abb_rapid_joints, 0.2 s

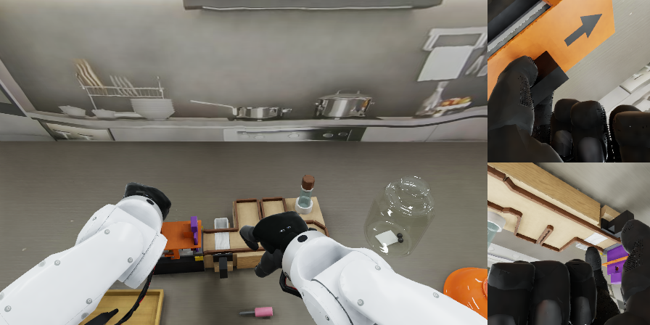R joints -70 -50 36 -113 -63 22 31, 423 -40 129, -4 37 -93, -99 -11 0, 32, tips -22 -130 177, -24 -179 177, -13 -137 112, 2 -131 102, 13 -132 90. L joints 69 -60 -47 -99 90 18 -54, 500 169 97, 1 -1 -100, 99 14 1, 12, tips 7 135 181, 3 165 177, 2 139 117, 13 138 107, 27 128 86. Camera 73 -8 682, 73 0 -68, 1 -100 1
T_ROB_R: MoveAbsJ [-69.5,-50.4,36.4,-112.8,-62.6,21.9,30.6], vmax, fine, tool0;
T_ROB_R: g_MoveTo 32.4;
T_ROB_R: Set_thumb [-22.4,-129.9,176.8];
T_ROB_R: Set_index [-24.1,-179.4,177.5];
T_ROB_R: Set_middle [-13.0,-136.6,112.2];
T_ROB_R: Set_ring [1.5,-130.9,102.4];
T_ROB_R: Set_little [12.8,-132.0,90.2];
T_ROB_L: MoveAbsJ [68.7,-60.1,-47.3,-98.8,90.0,17.9,-54.5], vmax, fine, tool0;
T_ROB_L: g_MoveTo 12.1;
T_ROB_L: Set_thumb [7.4,134.5,180.7];
T_ROB_L: Set_index [2.8,164.6,176.9];
T_ROB_L: Set_middle [2.1,139.2,117.0];
T_ROB_L: Set_ring [13.1,138.1,106.6];
T_ROB_L: Set_little [26.7,128.3,86.4];

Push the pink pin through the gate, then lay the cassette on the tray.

T_ROB_R: MoveAbsJ [-67.7,-51.7,29.8,-113.7,-73.0,25.2,38.5], vmax, fine, tool0;
T_ROB_R: g_MoveTo 36.1;
T_ROB_R: Set_thumb [-21.6,-130.5,176.5];
T_ROB_R: Set_index [-24.1,-179.3,177.5];
T_ROB_L: g_MoveTo 0.0;
T_ROB_L: Set_thumb [7.1,135.0,180.7];
T_ROB_L: Set_index [2.8,164.7,177.0];
